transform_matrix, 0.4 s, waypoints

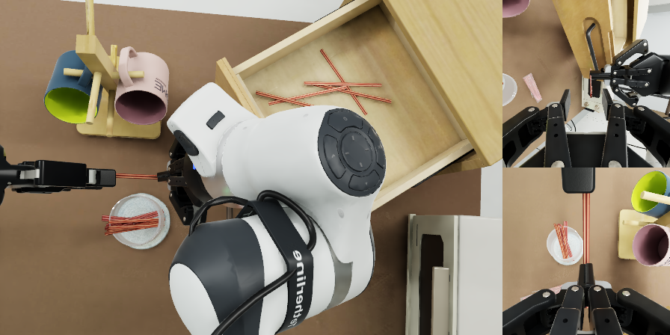R 603 -86 331, -3 49 -87, 100 6 0, 3. L 592 -4 358, 5 -86 -51, 3 -51 86, 44. Camera 553 -140 1010, 10 -8 -99, 5 -99 9
right matrix: -0.051 0.998 -0.030 0.603 0.871 0.059 0.487 -0.086 0.488 -0.002 -0.873 0.331; gripper: 0.003
left matrix: 0.998 0.030 0.055 0.592 0.062 -0.508 -0.859 -0.004 0.002 0.861 -0.509 0.358; gripper: 0.044

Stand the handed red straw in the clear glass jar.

right matrix: -0.047 0.998 -0.033 0.604 0.872 0.057 0.485 -0.084 0.486 -0.006 -0.874 0.331; gripper: 0.000
left matrix: 0.998 0.032 0.052 0.598 0.061 -0.502 -0.863 -0.006 -0.002 0.864 -0.503 0.358; gripper: 0.045
